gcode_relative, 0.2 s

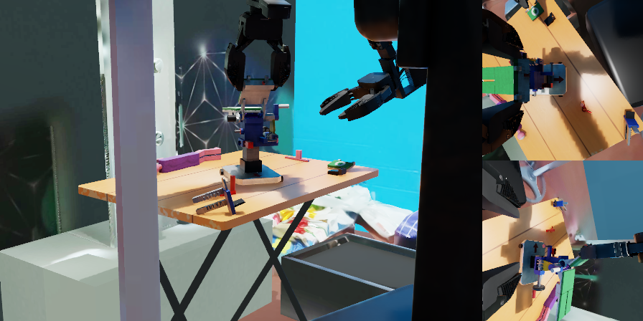R 257 -116 143, 23 87 -43, 97 -26 0, 72. L 335 28 202, 14 -5 -99, 38 93 1, 64. Camera -696 858 311, 78 -60 -20, -61 -79 0

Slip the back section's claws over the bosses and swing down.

T2 G91 G1 X2.7 Y-1.6 Z-4.2 A0.0 B0.0 C0.0 S23.5
